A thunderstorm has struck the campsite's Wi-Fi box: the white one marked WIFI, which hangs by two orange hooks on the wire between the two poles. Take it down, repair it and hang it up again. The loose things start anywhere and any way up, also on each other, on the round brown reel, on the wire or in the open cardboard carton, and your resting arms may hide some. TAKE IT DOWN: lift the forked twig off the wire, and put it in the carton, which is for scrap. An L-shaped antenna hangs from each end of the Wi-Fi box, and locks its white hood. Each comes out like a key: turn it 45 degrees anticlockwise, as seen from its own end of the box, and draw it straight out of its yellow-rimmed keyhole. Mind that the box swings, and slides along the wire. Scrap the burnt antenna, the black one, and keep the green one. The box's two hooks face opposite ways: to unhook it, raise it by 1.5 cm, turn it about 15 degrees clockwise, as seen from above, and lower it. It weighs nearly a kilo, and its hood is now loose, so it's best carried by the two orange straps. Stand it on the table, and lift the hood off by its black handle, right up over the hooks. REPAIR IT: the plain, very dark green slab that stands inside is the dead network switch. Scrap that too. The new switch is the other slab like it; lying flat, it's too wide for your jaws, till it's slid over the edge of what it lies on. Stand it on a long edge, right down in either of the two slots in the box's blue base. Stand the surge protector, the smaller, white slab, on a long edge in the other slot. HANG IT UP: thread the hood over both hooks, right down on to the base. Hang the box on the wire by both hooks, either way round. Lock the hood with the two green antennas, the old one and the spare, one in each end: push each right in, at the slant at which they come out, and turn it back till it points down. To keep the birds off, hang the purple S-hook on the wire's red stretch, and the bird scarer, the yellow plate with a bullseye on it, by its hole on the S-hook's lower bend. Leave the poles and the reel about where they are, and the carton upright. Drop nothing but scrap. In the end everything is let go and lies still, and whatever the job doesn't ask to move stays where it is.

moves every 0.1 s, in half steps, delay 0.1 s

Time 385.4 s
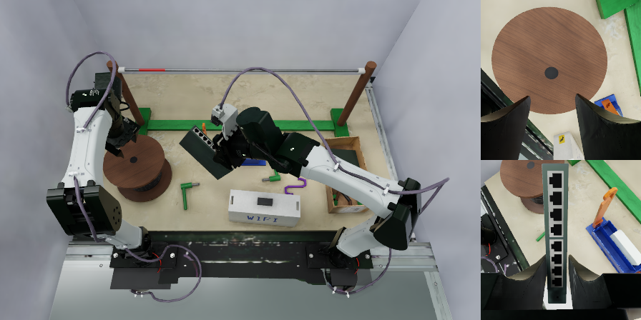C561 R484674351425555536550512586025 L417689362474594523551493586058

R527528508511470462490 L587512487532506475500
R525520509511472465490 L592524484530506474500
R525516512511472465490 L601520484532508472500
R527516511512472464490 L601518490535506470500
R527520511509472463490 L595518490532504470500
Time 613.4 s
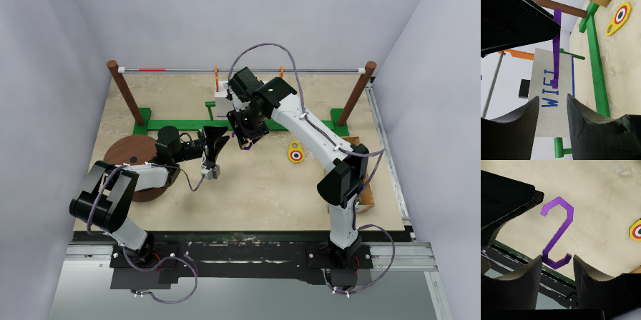C561 R504689369471593521585515551038 L491692380596505528501598479036

R494508506 L502516496
R494508506 L500516494
R494508506 L500516494
R494508506 L500516494
R496508504 L500516494
R496508504 L500516494
R497508503 L500516494
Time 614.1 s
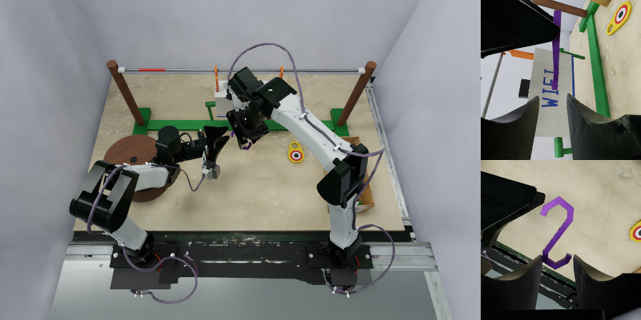C561 R504689369471593521585515551038 L491692380596505528501598479036

R497508503 L500516494
R497508503 L500512497
R497508503 L500506497
R497508503
R497508503
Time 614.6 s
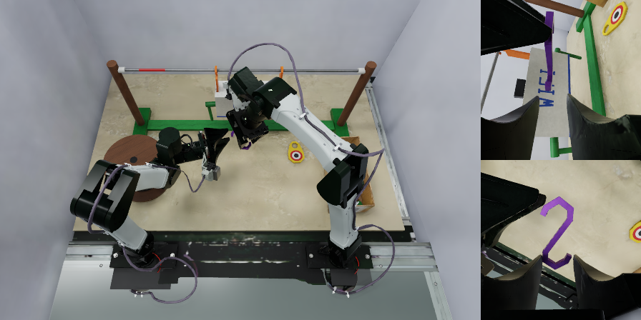C561 R503689369471593522585515551038 L491694380596506528501597477036

R497508503
R497508503
R497508503
R499506501
R499504501
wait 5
L506498503503500500500
L514498506
L528496509501500504500
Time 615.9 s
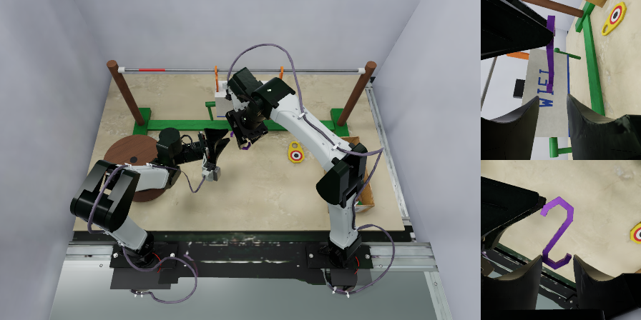C561 R503690370471593521585515551038 L492694379596506528500597478036

L536496515
L536494521
L530494526
L523498525
L522498523
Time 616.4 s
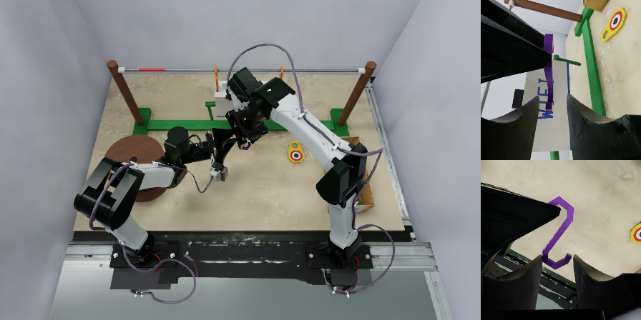C561 R503690370471593521585515551038 L498694380596508527498598478036

L521494522
L519492520
L519492520
L518492519
L514492517
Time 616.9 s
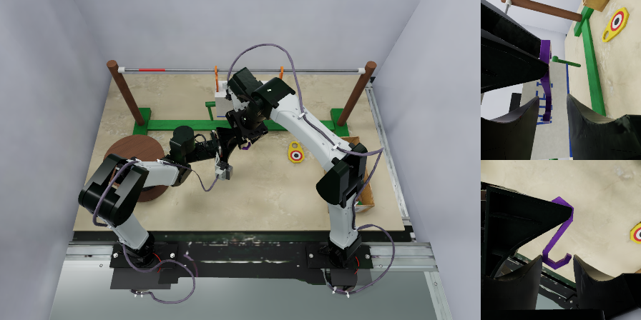C561 R503690370471593521585515551038 L501695381596508527498598478036

L510494516
L505492514
L505492514
L507492513
L507490513
L507492513
L507490513
L507490513
L507490513
L507490513
L507492513
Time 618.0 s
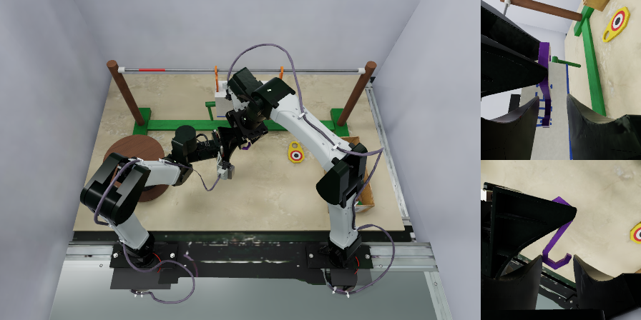C561 R503690370471593521585515551038 L502695382596508528498598478036

L504492510
L503498506
hold
hold
hold
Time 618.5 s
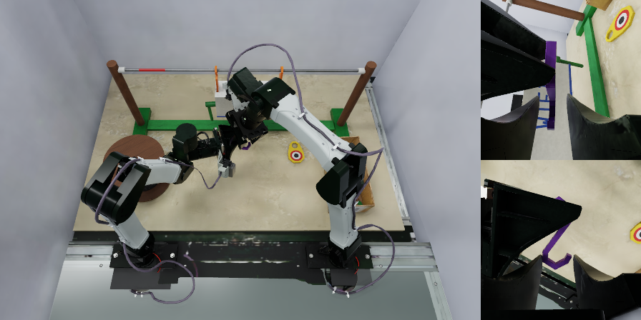C561 R503690370471593521585515551038 L502694383596508528498598478036

L500500503499500501464
L500500503499500501464
L500500503499500501477
L500500500499500501494
L500500500500500500494
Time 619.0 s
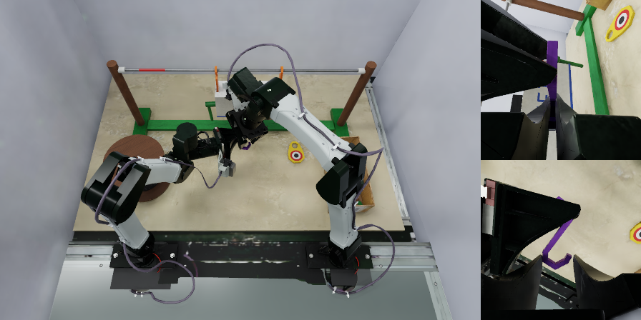C561 R503690370471593521585515551038 L502694383596508528498597478007

L500502500500500500494
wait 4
R499500499500500500523
R499500499500500500523
R500500500500500500522
hold
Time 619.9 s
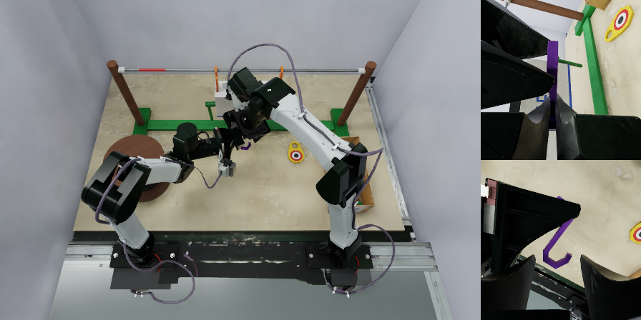C561 R503690370471593521585515551060 L502695383596509528498597477007

L499494499
L499494499
L499494499
R503494497 L499494499
R504486496 L499496499
R512466492 L499494499
R520448486 L499496499
R540440481 L499496499
R561446477 L499496499
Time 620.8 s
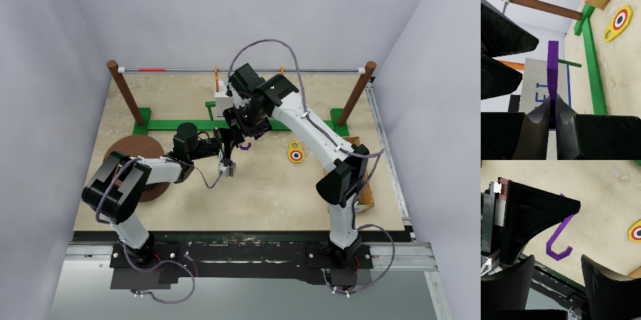C561 R504684370469592523585516551060 L502695383596509528498597477007

R587472478497504494500 L494492503499498499494
R602482480502506496500 L488492508497494497494
R588484479504504499500 L488492508497494497494
R574504493511508500506 L478488515492488494494
R558528511514512500506 L470484520486482491494
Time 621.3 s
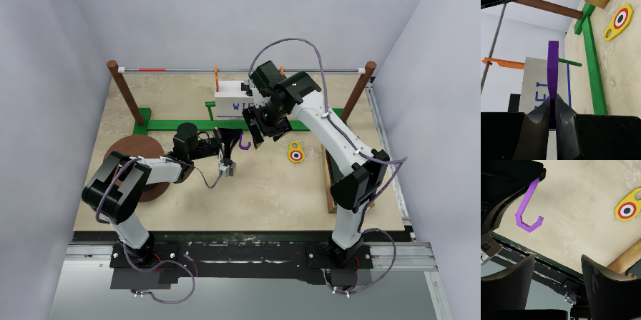C561 R519682367473594522588514546061 L502695384595509529498597477007

R558554517514516498505 L461480526483478488494
R560558528517520498506 L453474531483474485494
R559556535523522498505 L447472531482472484494
R559554538526524498500 L446474530481472483494
R543534534524520499500 L454478522483476485494
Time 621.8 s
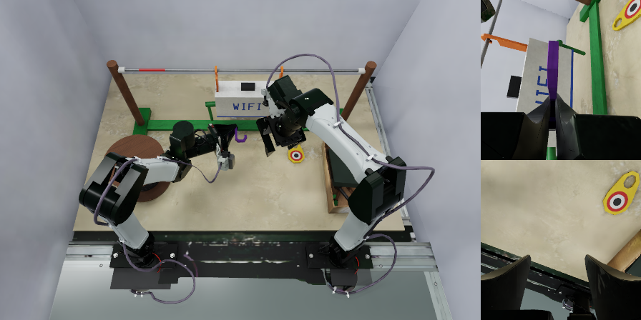C561 R531697367479594526592511537070 L496693389591507541507595468007

R543536536526522498505 L453480520485476484494
R544540538526524498505 L451482519483476483494
R557554534524528496500 L446482521482474481494
R549540531520526498500 L453482517486478483494
R547538535521526496505 L452478516488478481494
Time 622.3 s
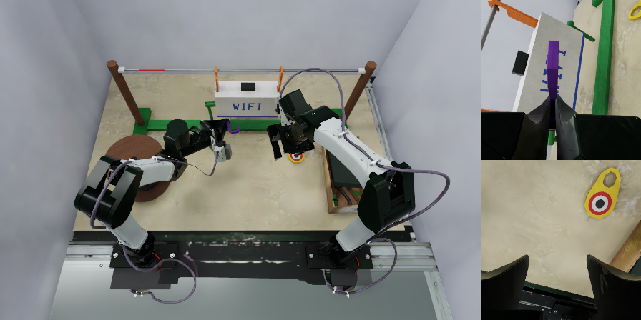C561 R540709370485593534596506526075 L490691393585505552518590461007

R547540538524526496505 L450478514486476480494
R557554534524528496500 L443476518485474478494
R552540528521524496500 L452476516488478481494
R547540535521524496500 L446474516486474477494
R541540543524524496500 L439474517485472473494
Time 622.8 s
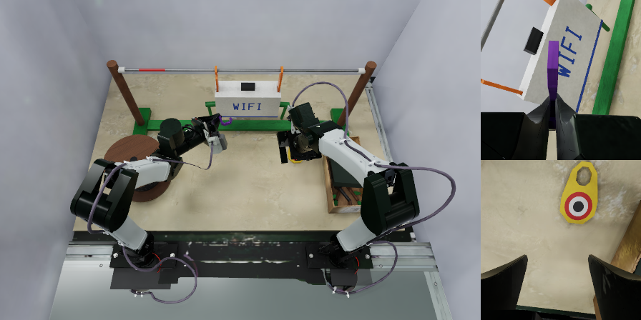C561 R548720373491591541599503515079 L483688397579502561530585458007

R537536536521522496500 L442476514486474474494
R532532530516518496500 L432472515485470470494
R520524530513514496500 L426468515485468464494
R515518524510510496500 L419466514484464460494
R515518513506508497500 L412462515485462456494
